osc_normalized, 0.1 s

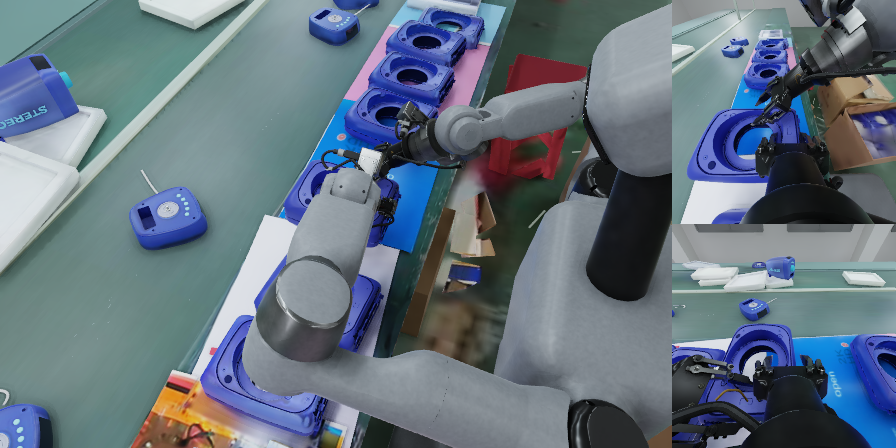R 472 -346 138, 73 1 -68, 1 -100 0, 65. L 385 -282 136, -1 -67 -74, -100 0 1, 49. Camera 193 468 985, 23 -60 -77, -93 -37 0

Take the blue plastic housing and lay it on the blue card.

[0.002, 0.003, 0.004, 0.006, 0.001, 0.005, 0.44, 0.000, 0.000, 0.000, 0.000, 0.000, 0.000, 0.84]
